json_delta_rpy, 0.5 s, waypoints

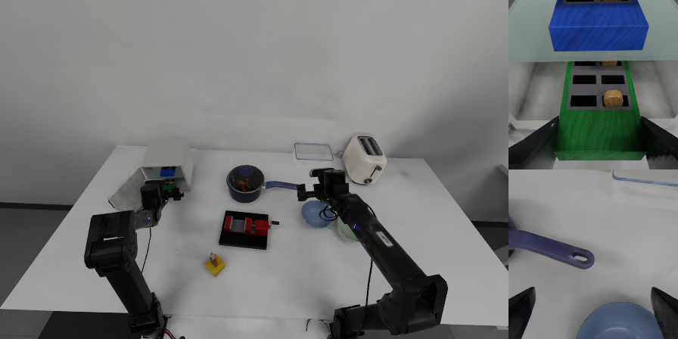R 426 -225 184, 74 13 -66, 18 -98 0, 87. L 489 387 57, 88 9 -47, 10 -100 0, 58. Camera -80 8 824, 68 -1 -73, 3 -100 3

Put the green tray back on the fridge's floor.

{"right": {"position": {"x": 0.0, "y": 0.0, "z": 0.2}, "grip": 1.00}, "left": {"position": {"x": 43.1, "y": 5.2, "z": -8.6}, "rotation": {"roll": -0.3, "pitch": 0.6, "yaw": 1.4}, "grip": 0.53}}
